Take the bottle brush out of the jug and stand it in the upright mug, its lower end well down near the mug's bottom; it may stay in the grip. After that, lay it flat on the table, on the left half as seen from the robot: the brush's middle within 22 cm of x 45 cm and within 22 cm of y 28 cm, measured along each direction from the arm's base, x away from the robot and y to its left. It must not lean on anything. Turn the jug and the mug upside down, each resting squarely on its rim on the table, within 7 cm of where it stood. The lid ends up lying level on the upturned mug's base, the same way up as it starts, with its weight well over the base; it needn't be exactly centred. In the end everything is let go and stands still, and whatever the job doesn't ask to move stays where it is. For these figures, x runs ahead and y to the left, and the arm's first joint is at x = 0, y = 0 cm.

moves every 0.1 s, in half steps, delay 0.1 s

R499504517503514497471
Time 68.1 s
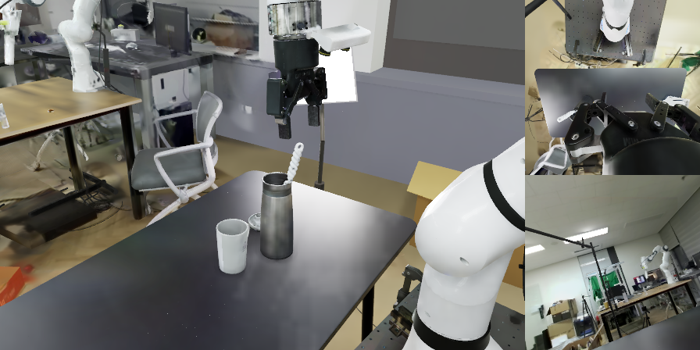C525 R521568443509599491439498421088e608505375

R497508537504526494471
R494518586513562487475
R488524632520590483486
R486532664527612479500
R480540681528624476500
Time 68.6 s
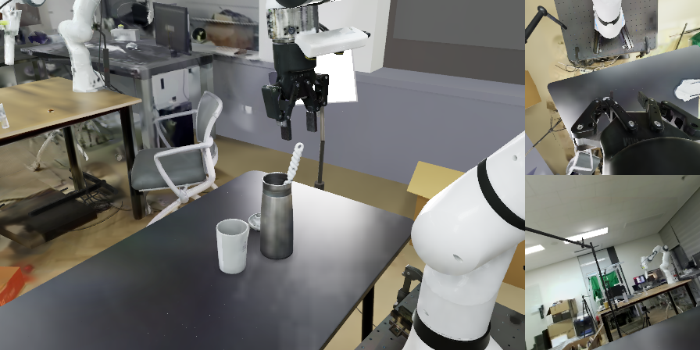C525 R521570453510599494418505443060e602502377

R481548683533630477500
R481552683535632478500
R483558678538634481500
R487562674543634482500
R489568669546634485500
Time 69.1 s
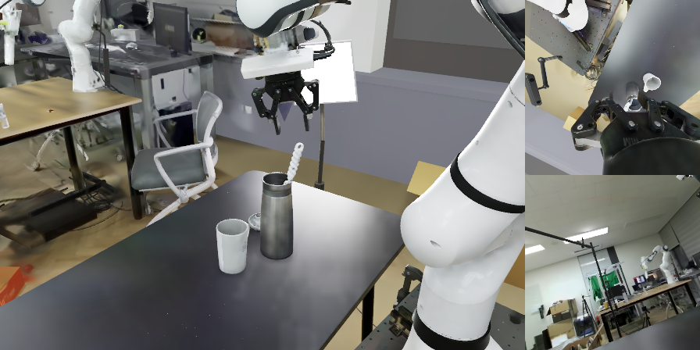C525 R520579482520598501403520517060e583497391

R491574667550632486500
R493572654549622490500
R493570641548610493500
R493552609539584496500
R493534582528562497500
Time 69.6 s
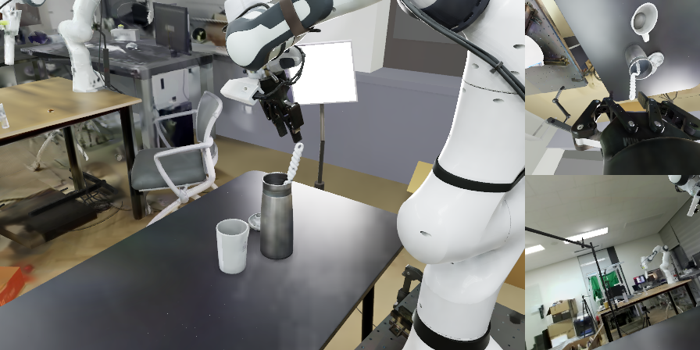C525 R520595512534594509454508588060e570500414

R493512551518536498500
R495498531513520500500
R500490519506510500500
R502490512504506501500
R503492510
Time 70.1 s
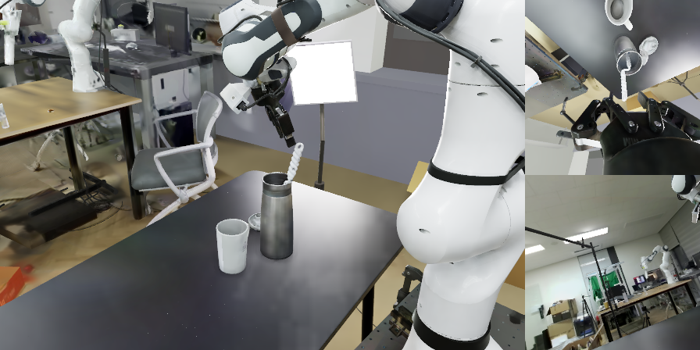C525 R519599520536593511472500596060e566503422

R504494507
R504496507
R504496505
hold
hold
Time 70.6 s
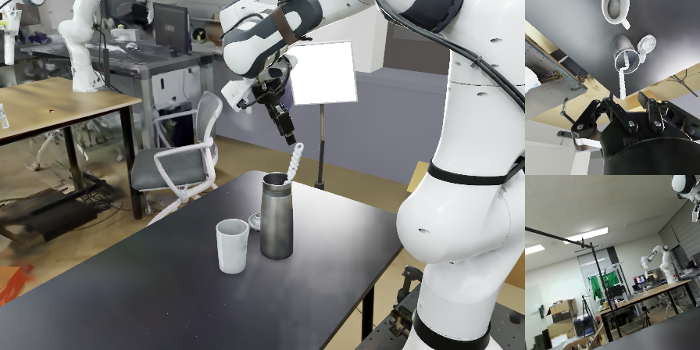C525 R519598521536592511474498597060e566503422

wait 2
R502508499
R504516499
R509534501
R514550504
R514546504
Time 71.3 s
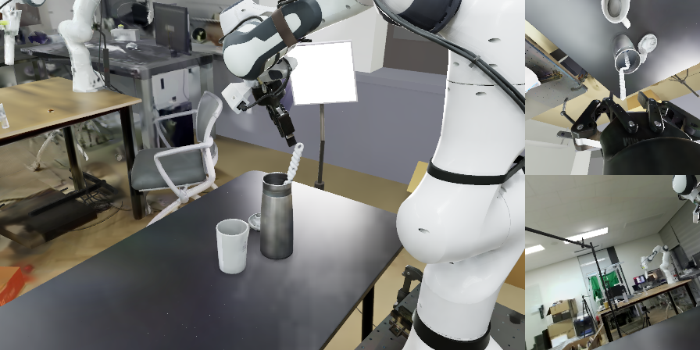C525 R520600521537592511474499597060e566503423

R514548504503496501500
R514544504
R513542502
R513536500
R511530501
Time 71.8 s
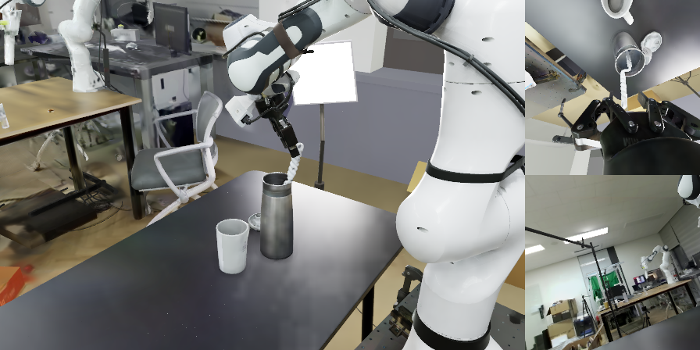C525 R522608522538592511473500596060e565504425

R511526501
R509524501
R509524501
R509522501
R509520501
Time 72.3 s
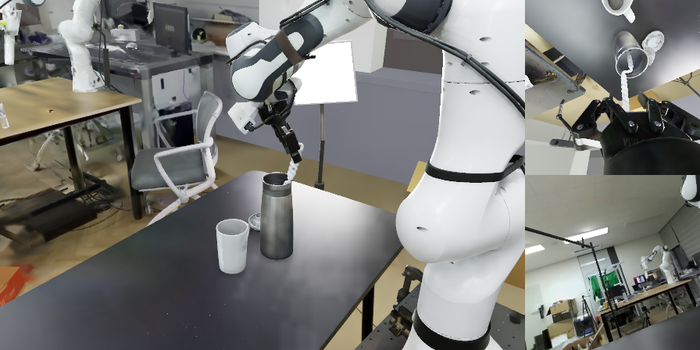C525 R523611522538592511473500596060e565504426

R508520499
R506514500
R504512499
R502508499
R502506499
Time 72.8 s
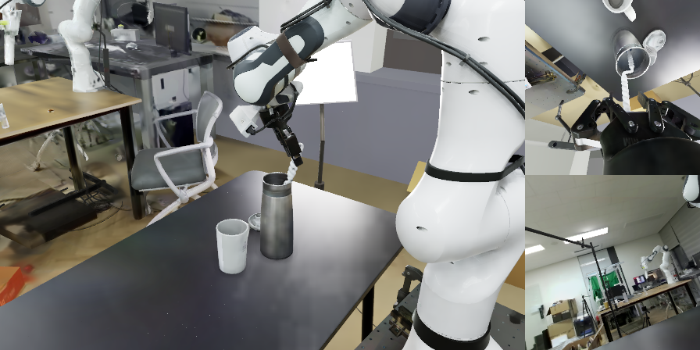C525 R524614523538592511473500596060e565505427

R502506499503498503460
R502506499503498503460
R503506497501500504460
R505502496501500502460
R503498495501500502465
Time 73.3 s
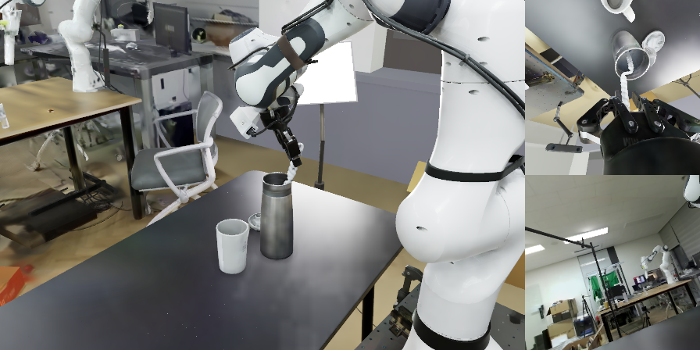C525 R524615523537592511473499596030e565505427

R501494496500500500475
R501494496500500500485
R499494496500500500487
R499496496500500500487
R499498496500500500487
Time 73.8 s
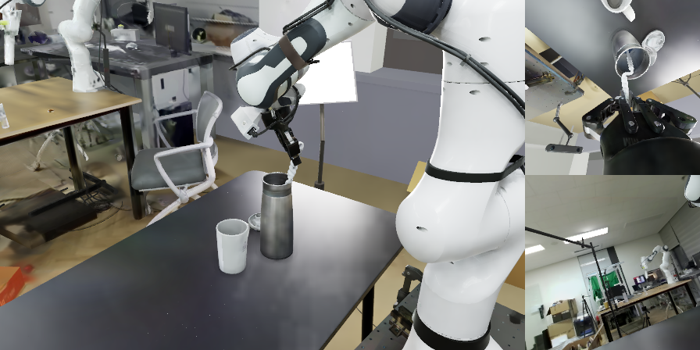C525 R525615523537592512473498596013e565504426

hold
hold
hold
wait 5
R495494497501500496490
R488488495500500494490
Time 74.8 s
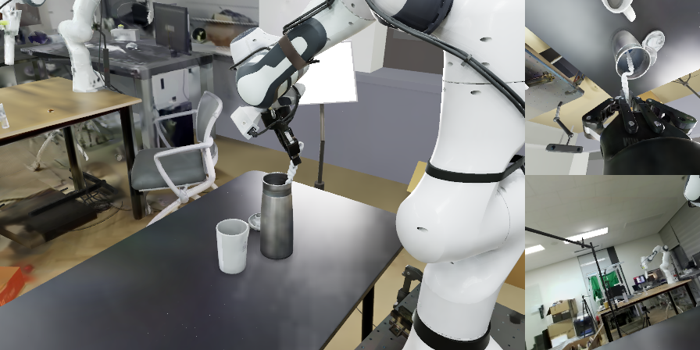C525 R525615522537592512473498596013e565504426

R475472489503500484490
R465456484504500473490
R457436482504500467490
R451426484505500465490
R456412495505500471490
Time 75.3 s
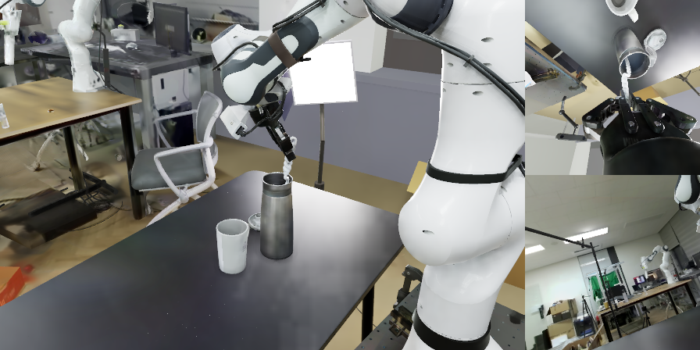C525 R520608518546588514472499596013e563504424

R465402503503502476490
R480384511501502483490
R490368516498502488490
R495356516498500492490
R498348513496498493490
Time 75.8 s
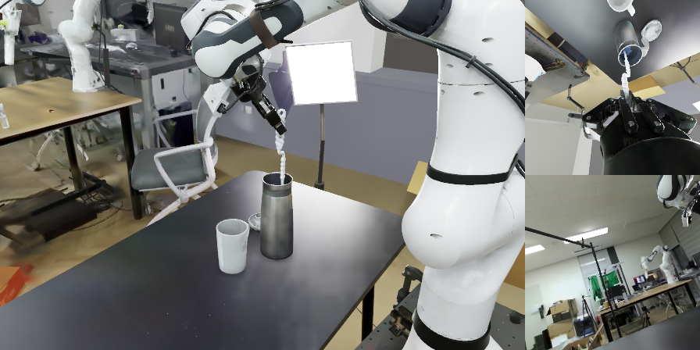C525 R515588516555582517474498596013e560505423

R499344509496498495490
R499344504494496496490
R489352504494490496490
R480358504492484496490
R458384501492470496490
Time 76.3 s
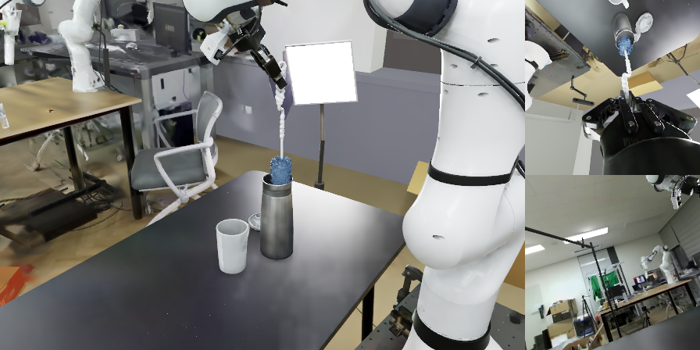C525 R514560517555582518473497596013e560504421

R438410497492458496490
R421452490494444496490
R412484482494436494490
R417524476496432495490
R430552472498430494490
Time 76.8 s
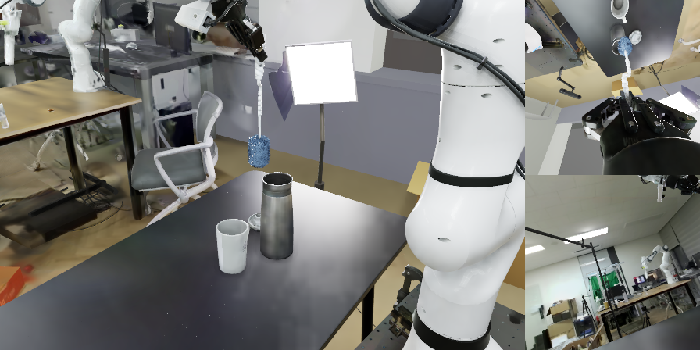C525 R500547514547583531447499585013e560503418

R452588463501434491490
R471610455503436491490
R489620451503444491490
R499620452503450491490
R509592462504462492490
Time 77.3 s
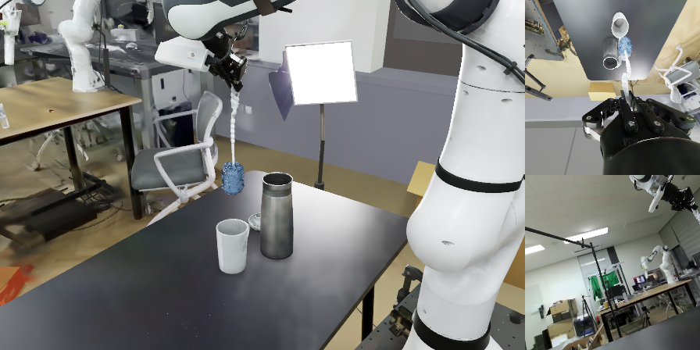C525 R488564507533583546420499560013e565500410

R510564474504470494490
R510530486503480495490
R507506496503486495490
R503494503503488495490
R500492506503490495490
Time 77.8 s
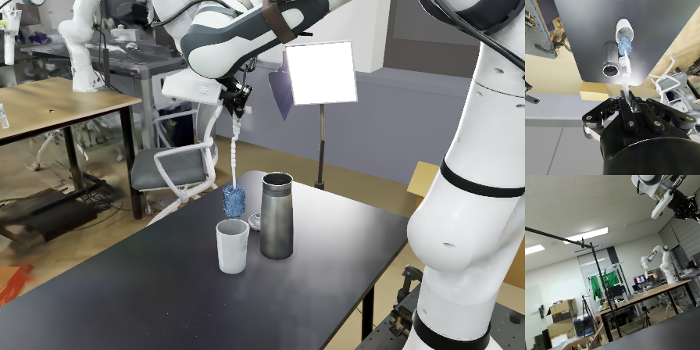C525 R489575501528582550414500550013e569499404

R500494506503490495490
R498496507501492496490
R500498506501494497490
R500498506
R501498504
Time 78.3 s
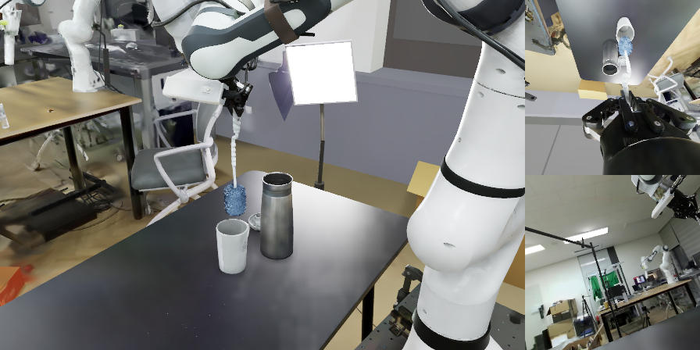C525 R488574502528581551412500547013e570498404

hold
hold
hold
hold
hold
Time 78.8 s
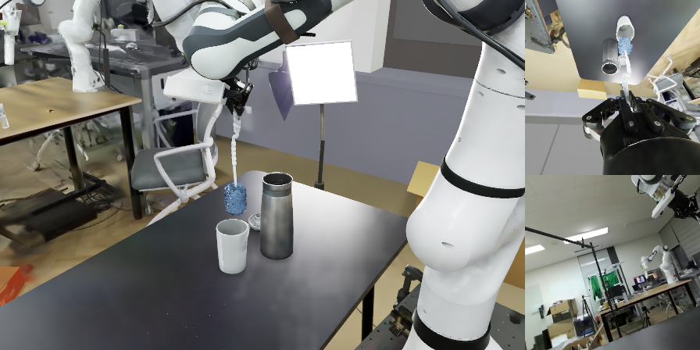C525 R489574502528581552411501547013e570498404

R497506499
R497510497
R491522492
R488534489
R486548488
R484560490
R486578494
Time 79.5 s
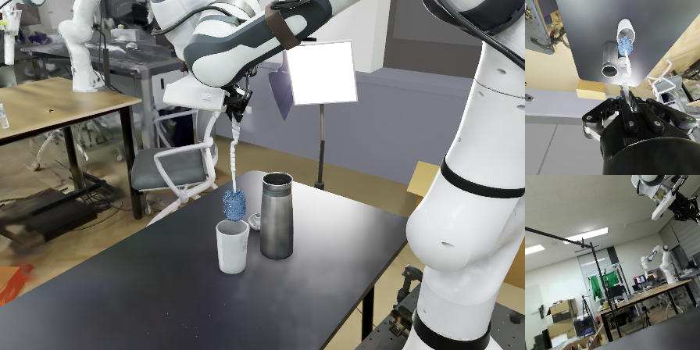C525 R488578500527581552411501545013e569498404

R487590498
R488600502
R490602501
R490574503
R490566503
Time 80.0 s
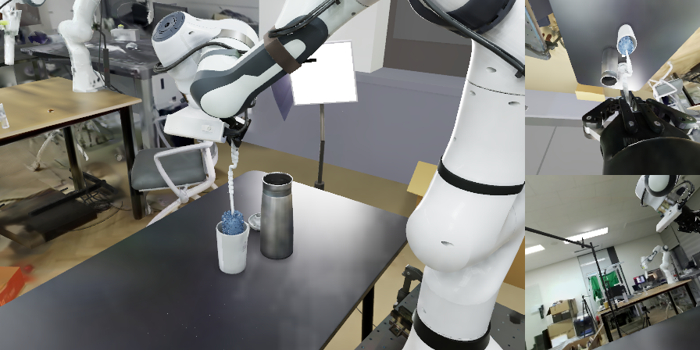C525 R487594499527581552410502544013e566499407

R491556505501506504490
R493552504501506504490
R494550506501506502490
R494546506503506501490
R494540506503506501490
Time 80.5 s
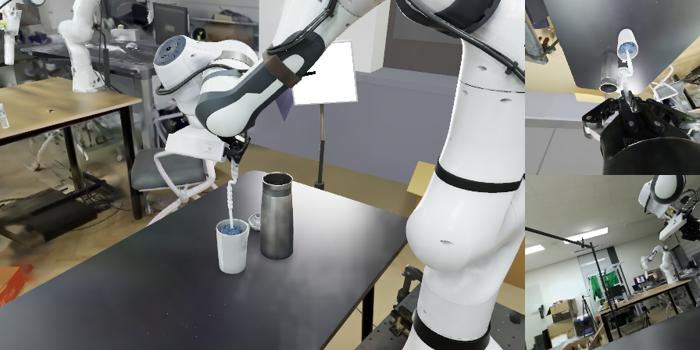C525 R487603499527581552410502544013e564500410

R494536506503506503490
R494528506501506504490
R494524506501506504490
R496524506501506504490
R496526506503506503490
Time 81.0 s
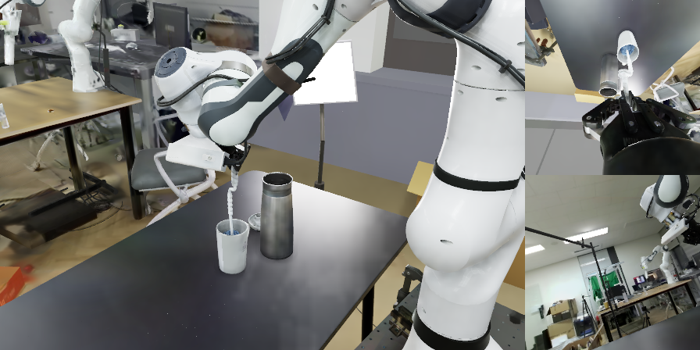C525 R487608499527581552410502544013e562501412

R496526508503506501490
R496522508503506501490
R494516508501506502490
R494512506501506504490
R494510506501506504490
